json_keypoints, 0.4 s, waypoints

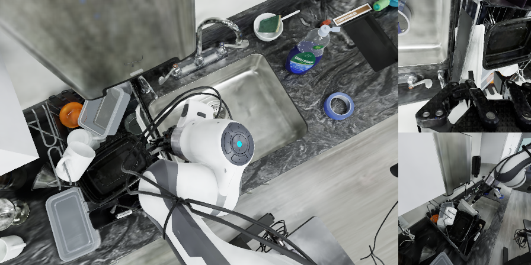R 672 24 274, 45 30 -84, -4 95 32, 39. Camera 491 14 975, 19 -12 -97, -56 -83 0
{"arm": {"points": [618.5, -11.7, 375.0, 673.5, -3.4, 264.7, 670.9, 52.2, 283.2]}}

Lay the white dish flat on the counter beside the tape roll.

{"arm": {"points": [650.7, 9.4, 322.5, 707.6, 19.5, 213.2, 704.3, 75.4, 232.8]}}
